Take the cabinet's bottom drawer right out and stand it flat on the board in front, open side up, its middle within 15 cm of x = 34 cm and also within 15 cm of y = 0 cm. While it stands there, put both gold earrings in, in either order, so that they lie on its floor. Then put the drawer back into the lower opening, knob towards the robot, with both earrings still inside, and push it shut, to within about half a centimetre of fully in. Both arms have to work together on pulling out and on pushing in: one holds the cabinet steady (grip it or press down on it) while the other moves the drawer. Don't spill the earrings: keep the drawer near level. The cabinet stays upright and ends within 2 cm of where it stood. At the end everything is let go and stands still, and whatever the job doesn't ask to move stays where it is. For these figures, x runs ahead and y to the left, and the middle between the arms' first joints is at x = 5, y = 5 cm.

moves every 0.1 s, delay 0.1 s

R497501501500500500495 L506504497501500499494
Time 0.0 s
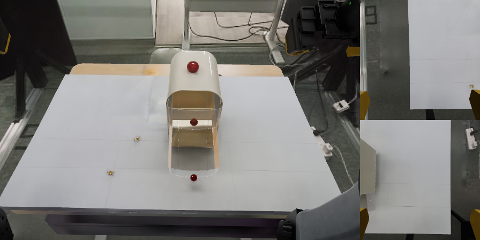C547 R563564350501588547600500498093 L406564352500589546600502496093

R495501501500500500495 L512509494501500499494
R488502503500499500493 L527519487503499497492
R484504504499499500495 L540523481507499496495
R477505506499499500493 L551527476511498494492
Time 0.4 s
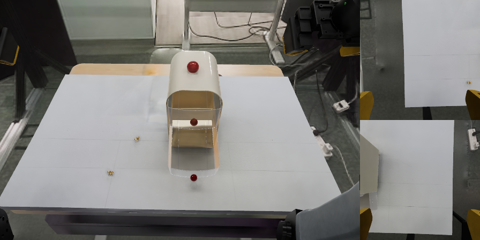C547 R560565350499589546600501501084 L414572348504590543600498493083

R474506508499499500495 L553528477513496493494
R471507510499500500493 L555530480514493492492
R471508511499500499495 L554532484514491491494
R470509512499501499493 L553532486514489490492
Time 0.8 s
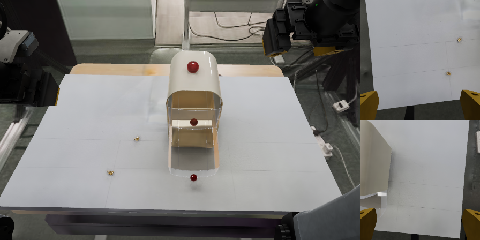C547 R549566352496589545600501507076 L435586336512587548599494485072

R470509512499501499495 L552531487514486488494
R471509513499502499493 L552530489515485487492
R471509513499502499495 L553530489515484486494
R470507514500502499493 L554529490515484485492
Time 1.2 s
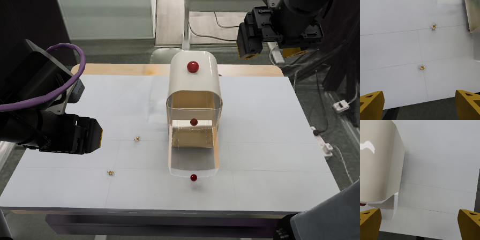C547 R538569354495591542599500511068 L452599327517584552598490483063

R469505514501501499495 L557530490515484484494
R469503514501501500493 L558530492514485484493
R469500515502501500495 L559528493514487483500
R468498516503501500493 L559520499514488482494
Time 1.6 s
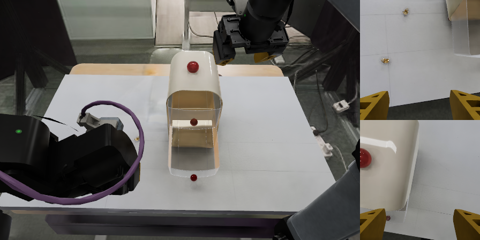C547 R527574357494592538599500515059 L470614318519578559598486486054

R467498516503501500495 L559517502513490482500
R468498516503501500495 L558514506512491484495
R470499515503501500500 L561508508511493484500
R474498514503501500500 L562502509511495484500
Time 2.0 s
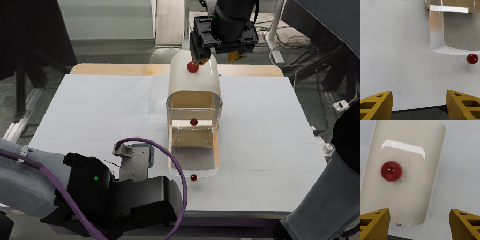C547 R514576360493593537598500519051 L488628316521571567598480491046

R478497512502501500500 L560499509511496484500
R484496511503501500500 L546497507509497487500
R489496509503502500500 L534495506508497490500
R495496506502502500500 L521491505507498493500
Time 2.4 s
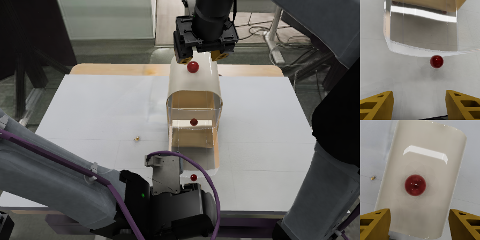C547 R509577362492593537598500520051 L501631317526566570595471491046

R498495506502502500500 L513489504506498495500
R499494506503502500500 L508490504505498497500
R500495505502502500500 L506491503505498498500
R500495505 L506491503505498498500
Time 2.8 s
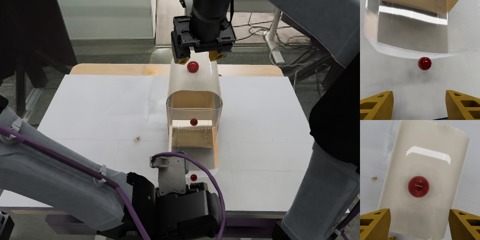C547 R508577362492593537598500520051 L504631318529564571594468491046

R500495505 L505492503505498498500
R500496504 L504494503504498498500
R501499502 L502496502
L500498501
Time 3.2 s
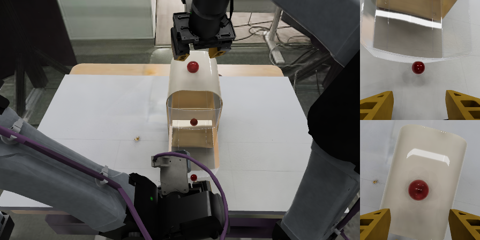C547 R508575364492592539598500519051 L505629318529561574594466491046

hold
hold
hold
hold
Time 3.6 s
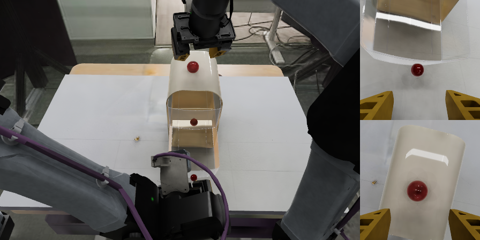C547 R508575364493592539598500518051 L506629319529560575594466492046

R498507503 L501504504500501502500
R497514507 L502508508500501503500
R496523511500500500495 L504512514501500505500
R495532514500500499495 L505514518501501507500
R496530512 L505512522501500507500
R497523511 L504510523501501507500
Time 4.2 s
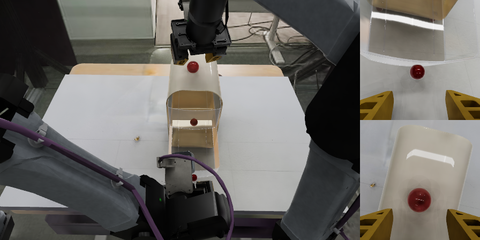C547 R507581366493592539598500518047 L507632321526560575595470491046

R499513508 L503507518501502505500
R500508505 L503505514500502504500
R501507503 L502503509500502503500
R501507501 L501503506499502503500
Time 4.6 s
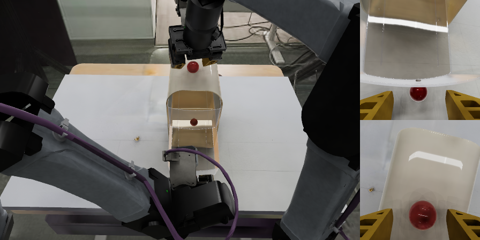C547 R505583368493591540598500518047 L508634326523560577596474491046

R502508500 L500503505
R502506499 L500503505
R502503500 L500503505
L499503504
